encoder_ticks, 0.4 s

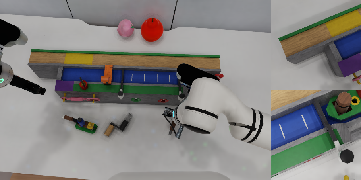R joints 54 111 -132 -92 35 95 95, 311 -72 75, 22 -2 -98, -32 -95 -5, 20. L joints -53 -39 164 96 77 38 -188, 346 336 171, 21 -8 -98, -35 -94 0, 40. Camera 112 40 771, 38 2 -93, 6 -100 0
2663,3316,550,1006,2450,3125,3131,20,1444,1602,3909,3144,2929,2477,-95,40

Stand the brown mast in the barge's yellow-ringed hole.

2679,3183,547,642,2444,3279,3181,9,1444,1602,3909,3144,2929,2477,-95,40
